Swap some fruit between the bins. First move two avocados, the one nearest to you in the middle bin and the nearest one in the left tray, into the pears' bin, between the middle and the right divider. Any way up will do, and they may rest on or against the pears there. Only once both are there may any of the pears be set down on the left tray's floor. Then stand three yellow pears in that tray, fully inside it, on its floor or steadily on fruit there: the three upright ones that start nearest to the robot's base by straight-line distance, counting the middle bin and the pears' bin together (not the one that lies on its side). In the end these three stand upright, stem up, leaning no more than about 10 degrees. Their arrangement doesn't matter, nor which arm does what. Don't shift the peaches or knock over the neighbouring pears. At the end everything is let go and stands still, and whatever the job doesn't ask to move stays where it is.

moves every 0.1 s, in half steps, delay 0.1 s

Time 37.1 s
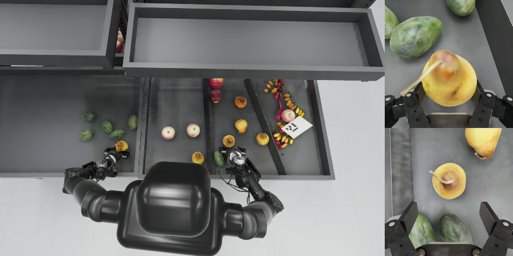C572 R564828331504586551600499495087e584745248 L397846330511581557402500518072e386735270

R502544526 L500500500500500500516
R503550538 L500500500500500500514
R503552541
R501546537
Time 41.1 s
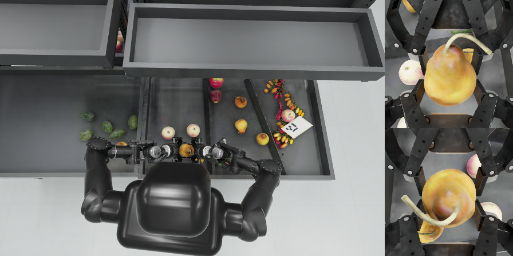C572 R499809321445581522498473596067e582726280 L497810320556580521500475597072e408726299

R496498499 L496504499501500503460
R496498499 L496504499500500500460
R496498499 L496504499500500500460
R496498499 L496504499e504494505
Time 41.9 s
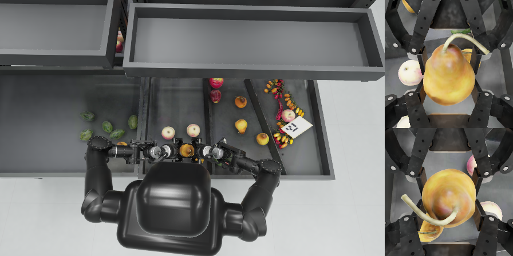C572 R499809321446581522498473596067e582726280 L497811320556580521500475597068e408726300

R497498501 L496504499
L496502499
L497502501
L497504501
R497498501502500501522 L497504501
R498498499502500501522 L497504501
R518472491500500500518 L496502499
R553456486499502494500
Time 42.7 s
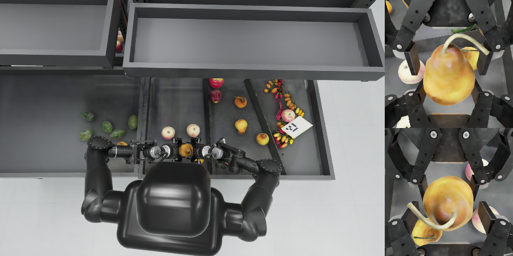C572 R498807320443580521498473596085e583726279 L497811320555581521500475597068e408726299

R587486487488508489500 L470500498498486499490
R607530482476514486500 L436500502498472496490
R608580487469516481500 L398504500496458495490
R597608489468516480500 L381504500496450492490
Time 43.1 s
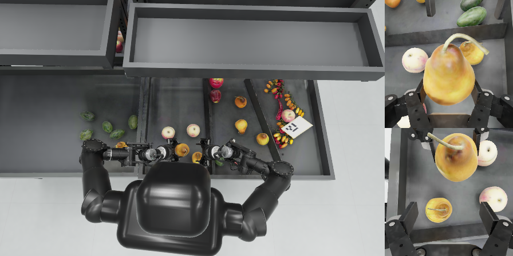C572 R513806317449585515502484599087e589721277 L488811321553580528486475596068e401726295

R569606492477512484500 L367506498493446493490
R546594493486508488500 L362506499493444493490
R527556492493504493500 L361504501496442492490
R519526494496502495500 L360504498496442492490e437484415
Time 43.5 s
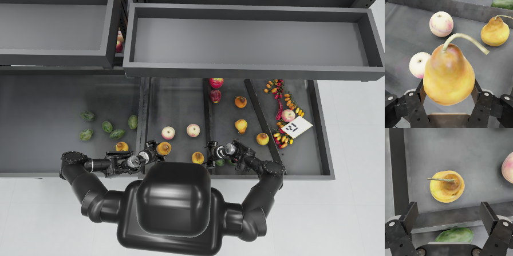C572 R523824316456590506508498600087e585726278 L462812322544578545450480584068e385724282

R514510497e496488512 L359506497494442491490e446480419
R512508496e497484515 L359506497493442493490
R514506500500500493500 L359506497495444494490
R513506499 L361502501497444493490
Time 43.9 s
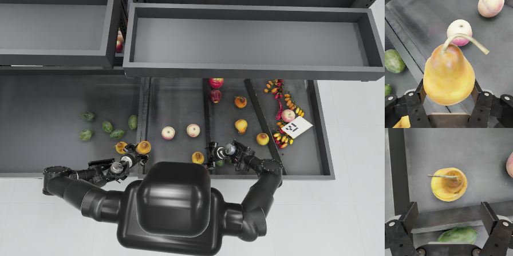C572 R524826316457590505508499600087e583725279 L434813322528578557419487557068e375720268

R507504497 L356504500496442495490
R506504499 L358504501495442494490e480476455
R504502501 L358504501495444494490e484478457
L359502500497444493490
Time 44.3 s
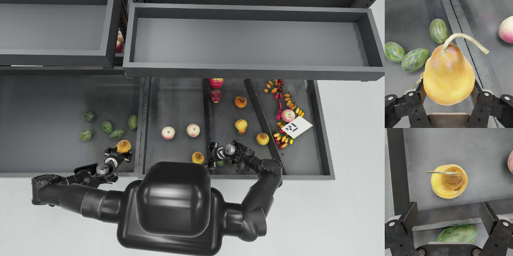C572 R525826315458591505509499600087e583725280 L406813323507579561402493520068e370715260

Re496486512 L362516499497444493490
Re495486514 L365528502497446493490
L386558504498454496490
L407584504498462496490
